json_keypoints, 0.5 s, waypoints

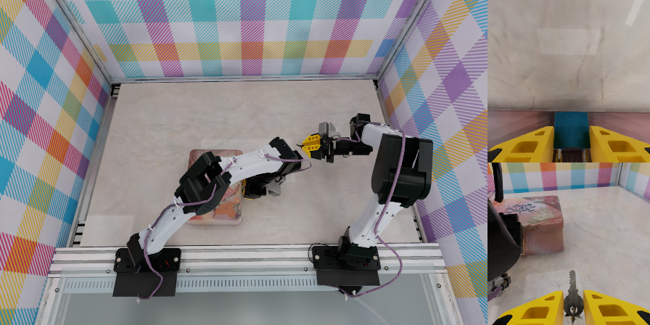R 332 -198 135, 15 96 -23, 99 -15 2, 13. L 225 -1 33, 0 46 -89, -100 -1 0, 24. Camera -121 -3 913, 45 1 -89, -1 -100 -1
{"right": {"points": [313.6, -313.2, 162.9, 315.7, -195.4, 134.6, 348.4, -200.5, 135.2]}, "left": {"points": [225.4, -56.0, 139.3, 203.1, -1.3, 32.5, 247.4, -0.7, 32.8]}}

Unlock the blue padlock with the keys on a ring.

{"right": {"points": [313.7, -313.1, 163.1, 322.2, -196.4, 134.7, 341.9, -199.5, 135.1]}, "left": {"points": [225.4, -56.5, 140.5, 195.8, -3.4, 33.0, 254.3, -2.6, 33.2]}}
